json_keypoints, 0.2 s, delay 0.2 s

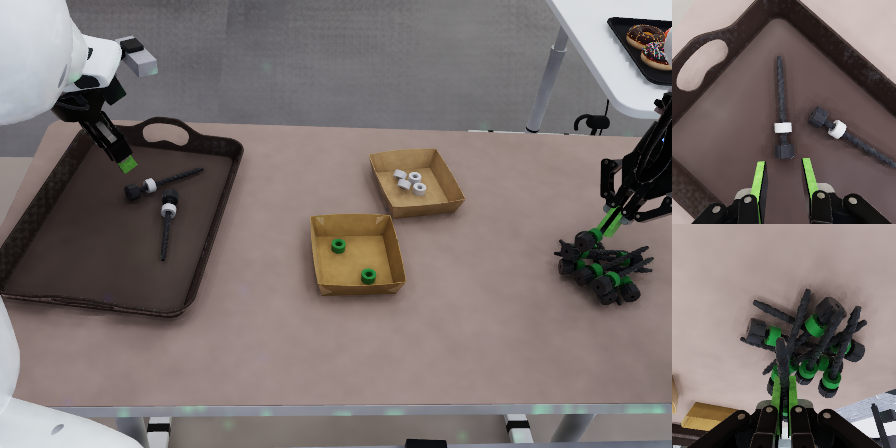R 432 -306 76, -25 42 -87, -84 -54 -2, 8. L 558 423 92, 21 -28 -94, -80 -60 0, 35. Camera -256 197 709, 73 -10 -67, -7 -99 8
{"right": {"points": [462.1, -357.2, 180.2, 443.4, -298.6, 76.2, 419.9, -313.8, 75.7]}, "left": {"points": [533.1, 456.0, 204.8, 535.5, 406.4, 92.1, 579.9, 439.3, 92.1]}}

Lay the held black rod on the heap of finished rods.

{"right": {"points": [460.0, -370.6, 172.1, 436.4, -315.1, 67.9, 419.6, -325.9, 67.8]}, "left": {"points": [533.2, 455.9, 204.8, 535.7, 406.2, 92.2, 580.0, 439.0, 92.2]}}
